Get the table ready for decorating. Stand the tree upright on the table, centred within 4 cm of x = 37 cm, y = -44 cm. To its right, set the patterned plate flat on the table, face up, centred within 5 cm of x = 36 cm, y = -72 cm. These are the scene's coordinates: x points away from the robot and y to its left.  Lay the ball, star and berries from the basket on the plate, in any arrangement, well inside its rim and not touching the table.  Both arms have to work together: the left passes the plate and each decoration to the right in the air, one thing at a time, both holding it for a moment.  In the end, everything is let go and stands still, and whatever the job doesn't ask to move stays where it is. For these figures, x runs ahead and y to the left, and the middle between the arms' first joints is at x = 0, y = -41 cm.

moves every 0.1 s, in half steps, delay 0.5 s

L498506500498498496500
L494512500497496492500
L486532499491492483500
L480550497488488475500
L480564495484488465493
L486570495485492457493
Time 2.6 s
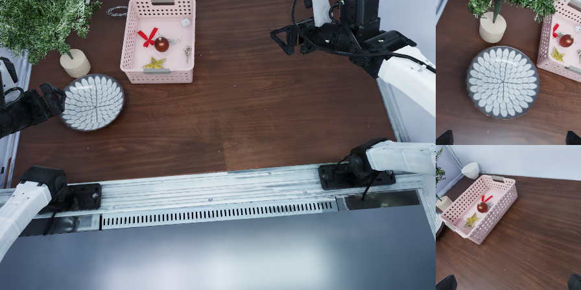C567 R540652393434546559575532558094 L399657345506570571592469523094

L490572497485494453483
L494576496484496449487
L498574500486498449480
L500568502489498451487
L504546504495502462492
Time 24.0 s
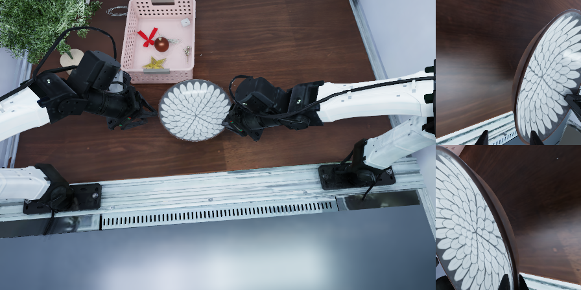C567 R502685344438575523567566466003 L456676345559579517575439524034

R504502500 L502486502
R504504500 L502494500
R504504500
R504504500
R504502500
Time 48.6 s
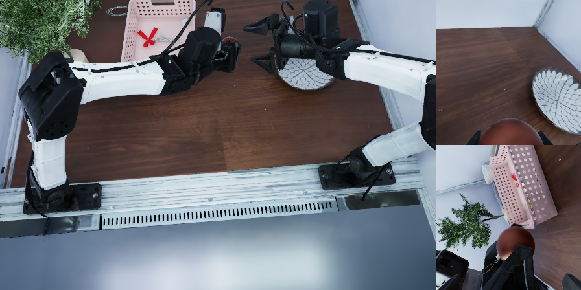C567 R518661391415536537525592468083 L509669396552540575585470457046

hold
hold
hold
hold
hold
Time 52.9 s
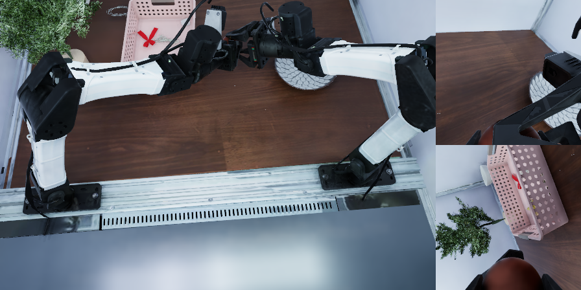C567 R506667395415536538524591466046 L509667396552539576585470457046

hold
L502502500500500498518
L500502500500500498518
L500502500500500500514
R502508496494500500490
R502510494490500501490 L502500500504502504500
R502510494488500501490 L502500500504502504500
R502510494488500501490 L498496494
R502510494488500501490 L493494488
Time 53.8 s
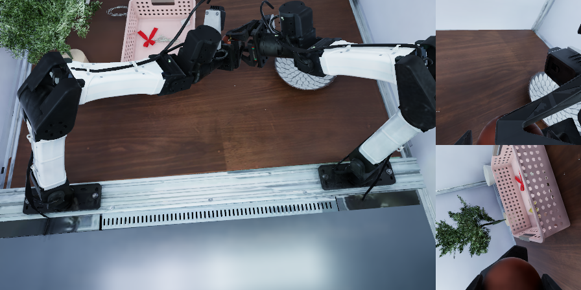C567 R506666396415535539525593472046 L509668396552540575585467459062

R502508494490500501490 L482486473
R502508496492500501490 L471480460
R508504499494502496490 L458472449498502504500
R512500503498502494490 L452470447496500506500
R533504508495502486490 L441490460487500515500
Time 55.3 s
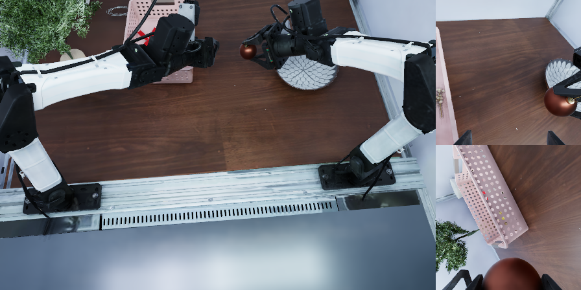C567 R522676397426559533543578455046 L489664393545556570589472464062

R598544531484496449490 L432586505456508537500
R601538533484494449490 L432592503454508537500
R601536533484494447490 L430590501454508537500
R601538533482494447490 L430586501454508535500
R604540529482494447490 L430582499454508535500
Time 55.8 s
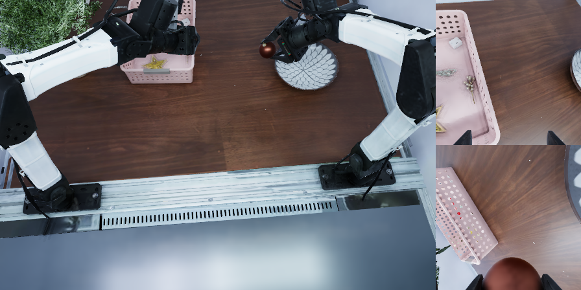C567 R536682402441577524560561449046 L477664399538569561592476469062

R596548526482494449490 L430584497454508533500
R590552520483494453490 L431586495454508533500
R565540512487494463490 L447574484460508527500
R549540509490496471490 L451572481462508527500
R537536508495496478490 L456568479464508525500
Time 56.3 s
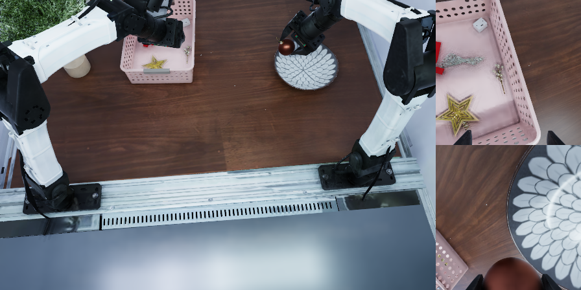C567 R552688410463591516573539444046 L465671406527583548595485473062

R529536512497496482490 L459562483466506524500
R523536512499496484490 L457564485465504522500
R519534513501496488490 L458562479467504520500
R517530515503498490490 L464558476469504520500
R515530513503498490490 L468554474471504518500
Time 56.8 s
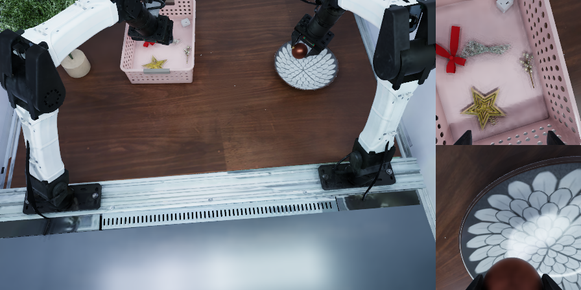C567 R561696411478597507579522442046 L457678410517592536596492474062

R515532509501498490490 L472550478473504516500
R515530509499498490490 L476546474475504514500
R515530507499498490490 L474546476475504514500
R515530507499498492490 L474546476475504516500
R515526507501498492490 L478544475477504514500
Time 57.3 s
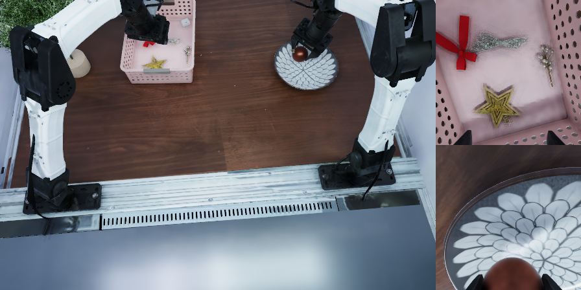C567 R562700412481598506579519442046 L453682412512595528597496474062

R514524505501498492490 L478544473477504514500
R514520505499498492490 L480542469479504511500
R515516507499498492490 L482538471481504511500
R515514507499498492490 L484536473481502511500
R515514507499498492490 L484536473481502509500
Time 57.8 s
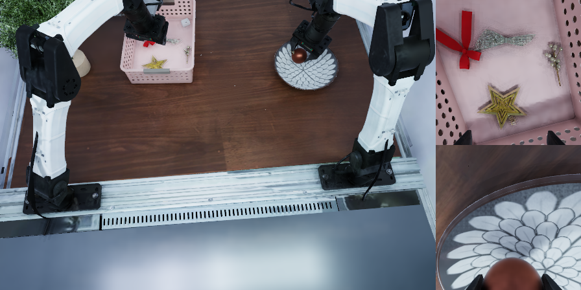C567 R562702412481598506579519442046 L451684414509597524597497474062

R513512507501498492490 L484534477483502509500
R511508507502498494490 L489524481486502507500
R511508507502498494490 L493508488492500505500
R511508507502500494490 L498500494
R506508506502500494490 L500496500
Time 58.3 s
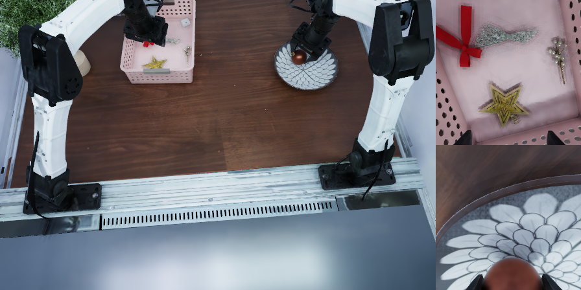C567 R563704412482598506580518442046 L450686412507598520596498473062

R504506504
R506506502
R506506502
R506508500
R504506500
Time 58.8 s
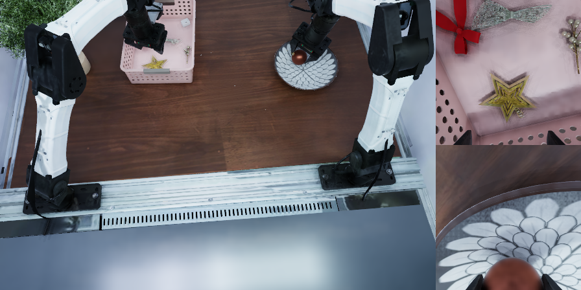C567 R563704413483598506581518444046 L448690410504599514596500473062

R504506500
R504506500
R504506500
R504506500
R504506500
R506506500498500498517 L502502504502502500500
R506506500498500498517 L502508504
R504506498498500498515 L503522508502506500500
R492490497 L503538510502508500500
R490480499503500508500 L503558510500510500500
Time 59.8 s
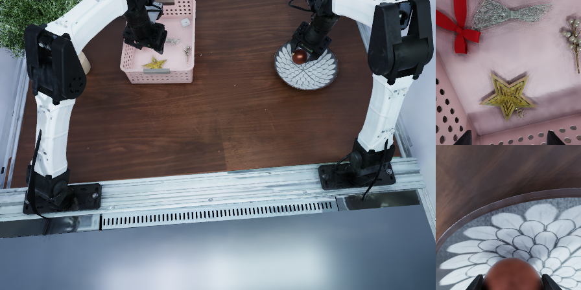C567 R563704413483598507581517444046 L448690410504599514596500473062

R492480499502500506500 L501572508498510500500
R492480499502500506500 L501580512500508500500
R490482499502500506500 L503582514500506500500
R494474498502500506500 L503578514
R496470498 L505570514
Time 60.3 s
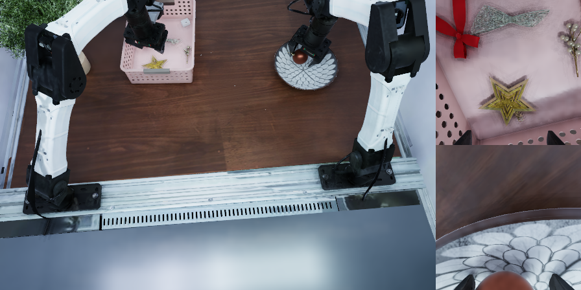C567 R565707413488599505582513444062 L449692411505599515596500471062

R498456496 L503556510
R500450494 L500542506
R500448494 L498532504
R500448496 L498526500
R501456492 L496524498
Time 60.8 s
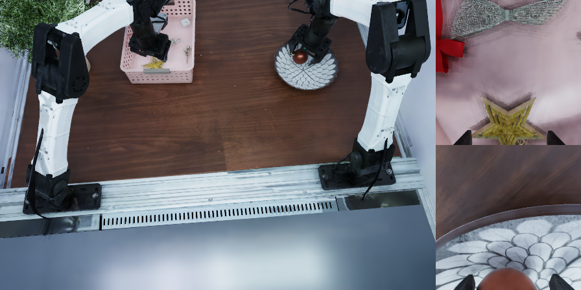C567 R564705413486599507582515444062 L449703412504599515595500469062

R501464492 L496524494
R501470490 L494524494
R501470492 L494522494
R502472494 L496520494
R500472496 L498514496
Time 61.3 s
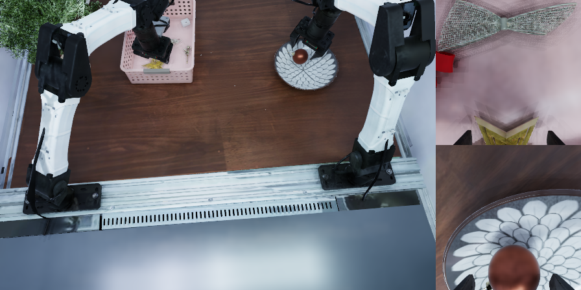C567 R564698414486599508581516444062 L450706414505598517595500469062

R500472496 L500506498
R500478496 L500506498
R500482496 L500506498
R500486496 L500504498
R498486498 L500504498
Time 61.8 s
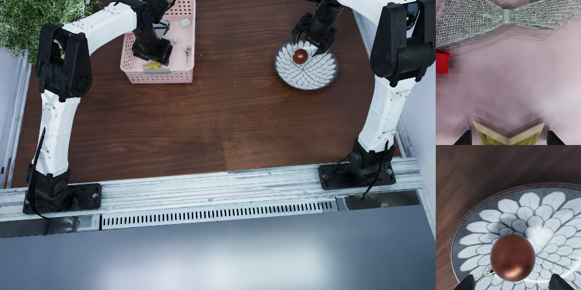C567 R565694413486599506581515444062 L449708413505599515595500468062

R498486498 L500504496
R498488500 L500504498
R498492498 L500504498
R500498498 L500504498
L500504498
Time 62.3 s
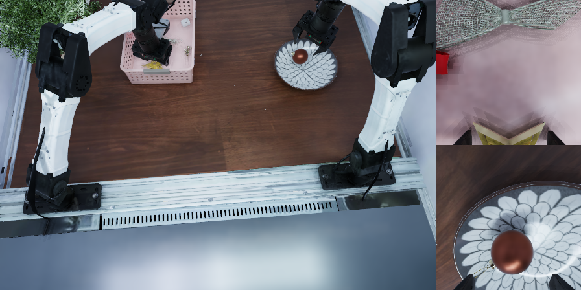C567 R565693413486599506581515444062 L449708413505599515595500468062

L500504498
L500504498
L500504498
L500504498
L500504498498500500472
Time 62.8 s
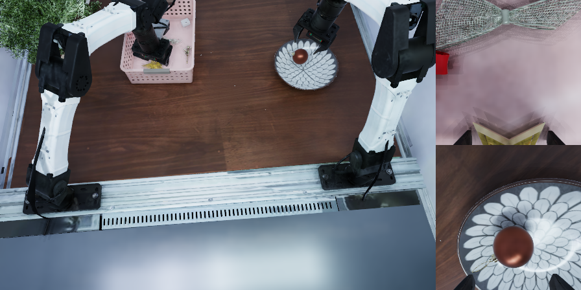C567 R565691412485599506581515444062 L449708413505599515595500468062

L500504498498500500472
L500504496498500500482
L500504496498500502486
L500504496498500500486
L500504496498500500486
R496498500502500502500 L500496494
R494494498502500506500 L498490494
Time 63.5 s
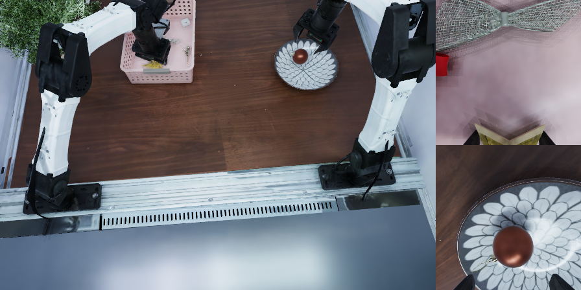C567 R565691412485599506581515444062 L449708414506599515595500468049

R486486497505496516500 L497468492
R478478494508494524500 L497446490
R469474488510492531500 L499418488500502496490
R461476481511490537500 L505390492503504492490
R452480479511488541500 L518366497512510477490
R446482480511488543500 L526348498520514467490
R457490489508490534500 L522360500520512469490
R455488491510490535500 L530356500523514460490
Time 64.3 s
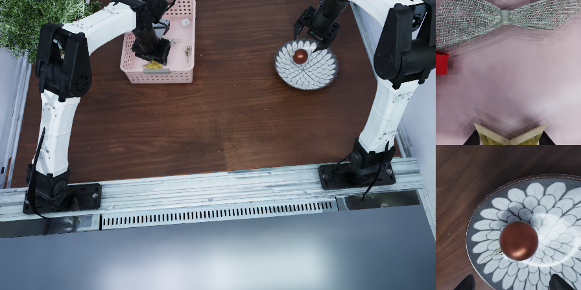C567 R563688412477597508581524446062 L449708412504599512595500468049

R455484491511488537500 L538364501527518454490
R451480483513488541509 L550366497528522446490
R449470483513488545509 L558352500532526440490
R459476491512490535511 L553364508531520450490
R457474493513490537505 L557360508533522450490
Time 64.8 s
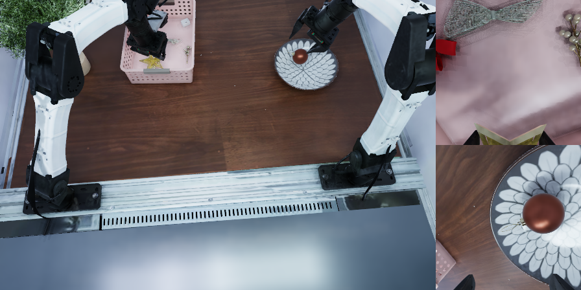C567 R556683408458590512576542451062 L450695411515598515593491463049

R457474493513488539500 L558364502533522448490
R455472487511488543505 L566360495534524442490
R453464485513486547505 L572348493538526435490
R461470491511490537509 L560358500534520448490
R461466491511490539506 L564356500536522445490
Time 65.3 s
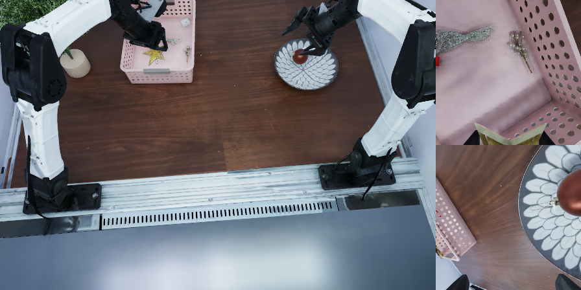C567 R550678406440579515568560458075 L456683409539590519585473454049

R459464491511490541500 L570358495536522443490
R457462487511488545505 L581360486536526439490
R465468490509490538505 L567370487533520450490
R465464492509490539500 L577362485534522446490
R463460492511488541505 L587364478536524441490
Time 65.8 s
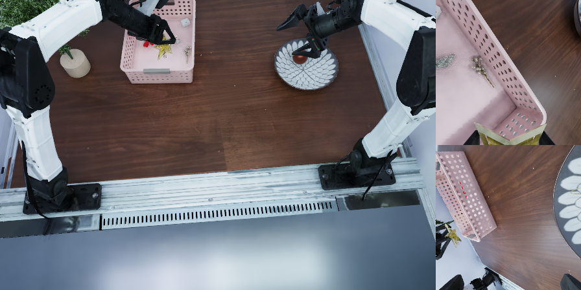C567 R545673403425564515557575466085 L465673407561576521571458443049

R469470490506490534505 L573374479531520450490
R467464488509488538500 L581370476534522446490
R465458490511488541500 L587370476536524441490
R461454485511486545500 L596376471538526435490
R455450483513484549500 L604384467540528433490
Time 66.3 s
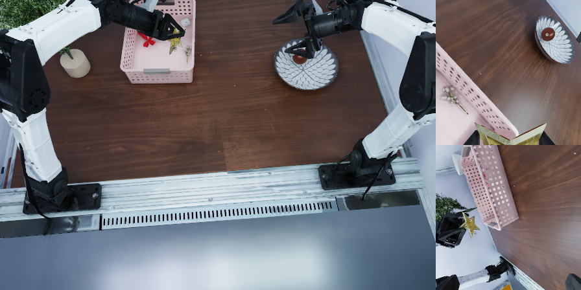C567 R540668402413548515542586472091 L474667407578558521556449434049

R451444483515484549500 L606390469541530431490
R457452485515484539500 L583408476534524446490
R459454487514486533500 L571422479531522450490
R461462491514486527500 L559422478527520454490
R463480486508488524500 L555418480529518454490
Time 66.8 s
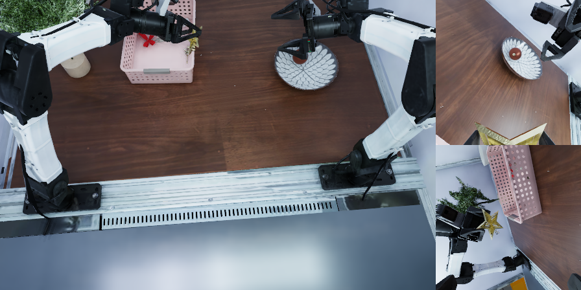C567 R536663401405529515525594476094 L487662403592535518535445425049

R469498488503490518500 L547424477525516462490
R471506488501492514500 L541424477524514466490
R473506490501494510500 L535416480524514468490
R473510490501494508500 L533414480524512468490
R475514492498494506500 L529416486524512470490
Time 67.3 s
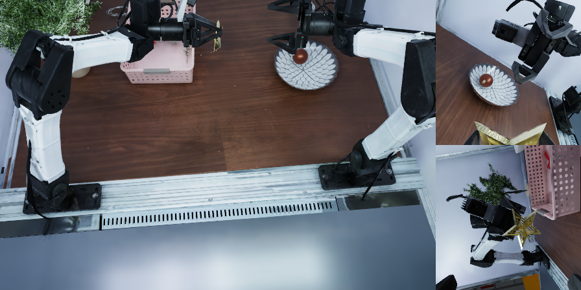C567 R529654401401509511507599486094 L501660401599510510514447417049

R478520496496496504500 L527420484522510472490
R482522495496498504500 L525418484522510474490
R480520495 L523420482520510477490
R480520497 L523420484520510477490
R482522497 L517424485519508481490
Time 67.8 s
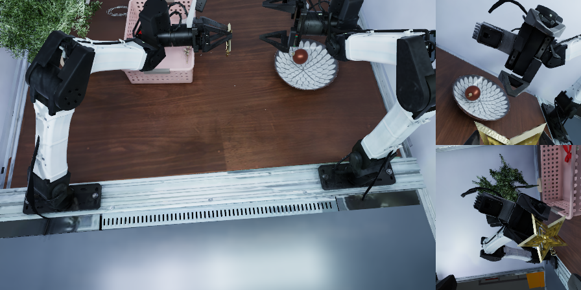C567 R526652400400502508501599488094 L507661399600499505504448414049

R486526499 L513428485517506483490
R490524501 L509430485515504485490
R492524503 L507432485515504487490
R492524503 L507434487515504487490
R490524503 L507436485515506487490
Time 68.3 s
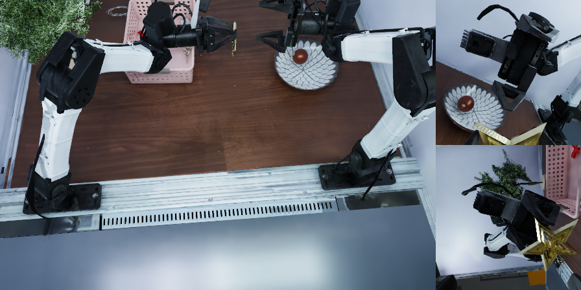C567 R523651399400501506500599489094 L510659399600492502498451413049

R492524501 L507438487513504489490
R494516498 L503450490511502491490
R498504498 L500468494506502496490
R500498500 L498478496
L496478500
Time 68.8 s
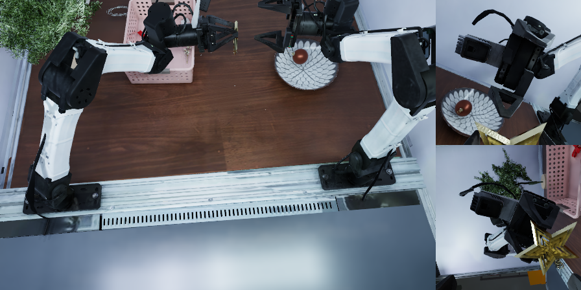C567 R523652399400500507500599488094 L511656398599489501496453412049

L496480500
L496484500
L496488502
L496496502
L498504504
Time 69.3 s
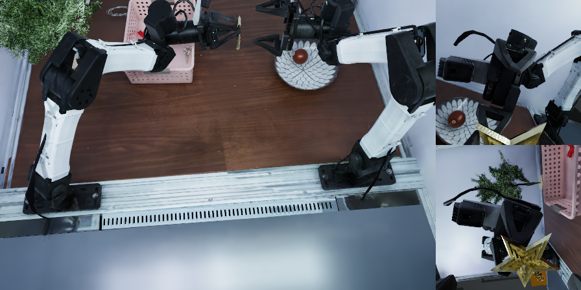C567 R522655399400500507499599487094 L512653397599486498493457410049

L498506504
L498506504
L498506504
L498506504
L498506504
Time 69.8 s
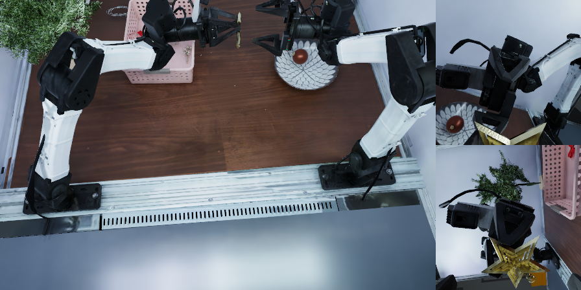C567 R522654399400500507499599487094 L512650396599485498492458409049

L498506504
L500506502
L500506502
L502506500
L500504500
L500504500
hold
R498500498
R496502498500498498500
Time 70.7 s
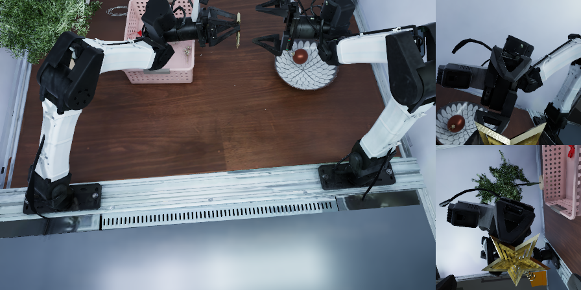C567 R522655399400500507499599487094 L512650397599485499493458410049

R488502499502496498500
R482504497504494496500
R470502500508494497500
R460500505508496497500
R469496510510498499500
R469494516508500499500
R473492520508504499500
R471490522506504500500
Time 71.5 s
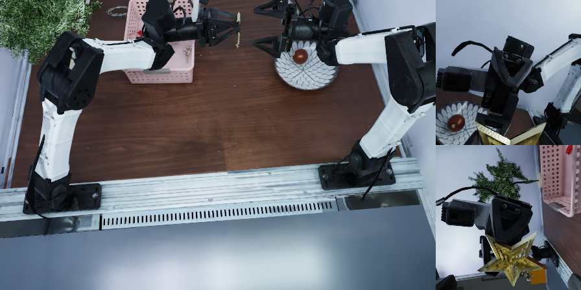C567 R520656397400502505501599486094 L512650397599486499493458410049

R471490520506504500500
R481492519506504502500
R483492519506504502500
R483492519506504502500
R479488519506504502500
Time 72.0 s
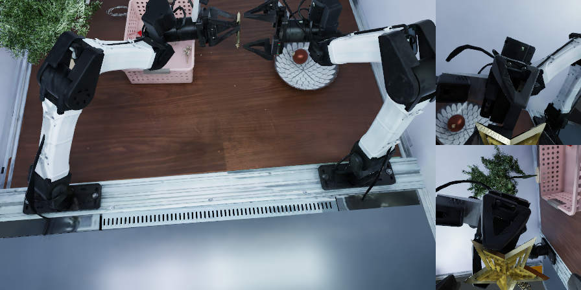C567 R514657396400503502503599487094 L512650397599486499493458410049

R479486517506504502500
R485484519506504502500
R489488519506504502500
R491488519506504502500
R493488519506504502500
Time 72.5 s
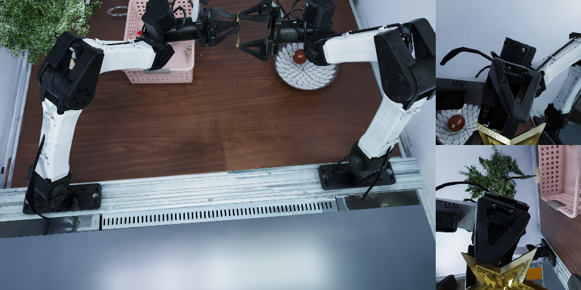C567 R511658396400504502504599487094 L512650397599486499493458410049

R493488517506502502500
R493488517506502502500
R495490514506502502500
R499496508
R500500504
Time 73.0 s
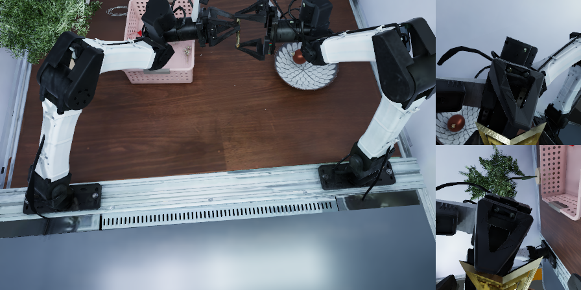C567 R510657397400504502504599487094 L512650397599486499493458410049

hold
hold
hold
R500498500500500500460
R500498500500500502460
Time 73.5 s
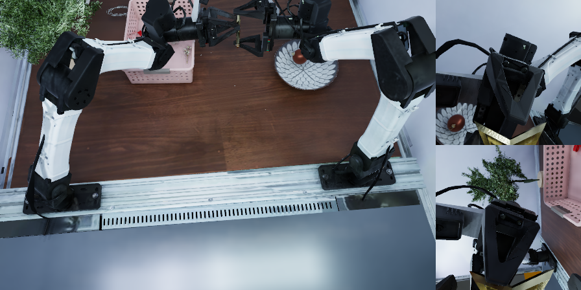C567 R509656399400503504503599490094 L512650397599486499493458410049

R500498500500500500460
R500498500500500500479
R500498500500500500484
R500498500500500500487
R500498500500500500487
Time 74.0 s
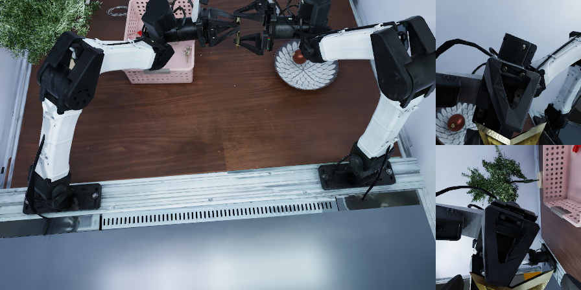C567 R509656399400503504503599490055 L512650397599486499493458410049

R500498500500500500487
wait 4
L502500500500498500514
L502500500500498500511
L502500500500498500509
hold
hold
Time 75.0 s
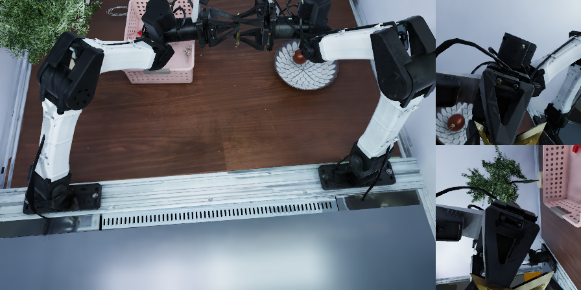C567 R509656399400503504503599490048 L512650397599486498492458410049

hold
L494500500
L488500499
L468502498
L450496499
R506504498500498496490 L430492501500498502500
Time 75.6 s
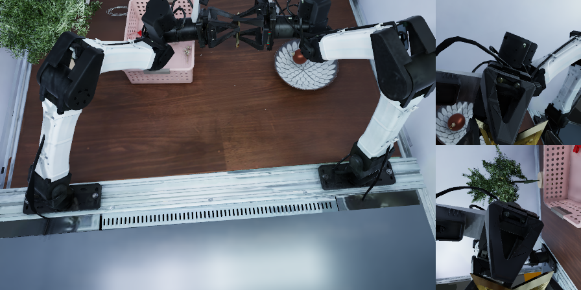C567 R509656399400503504503599490048 L512651397599486499493457410059

R512504497502498494490 L422488501498496506500
R528516498501496482490 L428484497495494512500
R544520501502494472490 L439482494489492521500
R560526498503490460490 L452498495484490529500
R572534495503488452490 L456518499476488536500
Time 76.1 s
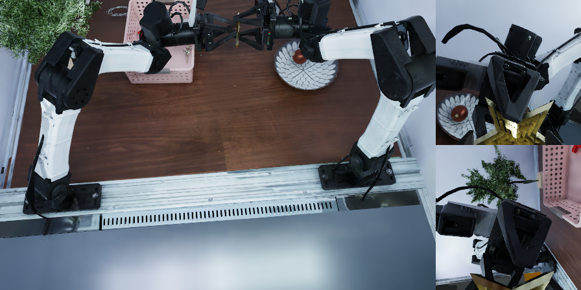C567 R509656399400504504503599489048 L507656398599489502497454412059

R577554483498484444490 L458540507471484538500
R578576471494482440490 L457556513467480542500
R582588468490484437490 L457564515465478544490
R584598470488484435490 L457564515465478544490
R584604472485486433490 L459554515469478542485
